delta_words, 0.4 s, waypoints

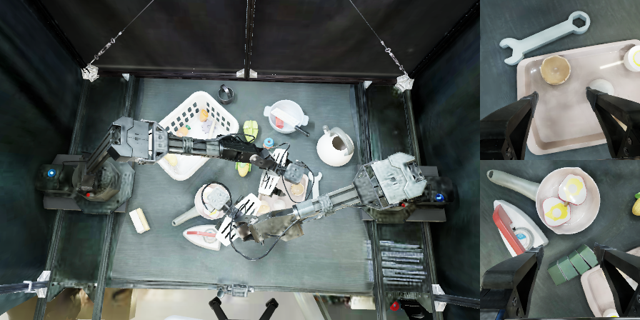R -22 946 133, -34 89 31, 65 -2 76, 59. L 162 1003 237, 57 79 -24, -40 1 -92, 59. Camera 1056, 1 95 30, 100 -1 0

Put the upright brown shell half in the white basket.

R left 3 up 7 away 1 tipleft 1 L right 5 up 11 away 3 ccw 1 tipright 1
